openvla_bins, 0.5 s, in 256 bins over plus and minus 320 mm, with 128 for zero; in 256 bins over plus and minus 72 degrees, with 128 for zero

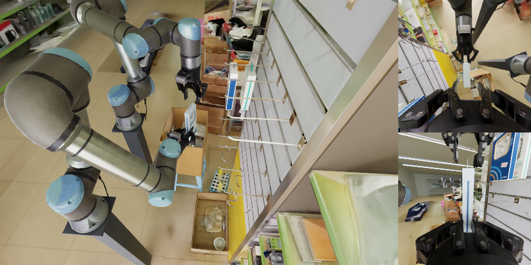R -47 -19 983, 39 -59 71, 92 30 -26, 19. L -31 -150 886, 0 66 75, -90 -34 29, 57. Camera 2009, 0 -66 -75

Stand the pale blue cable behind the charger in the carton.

128 128 128 128 128 128 1 125 130 120 128 126 126 163
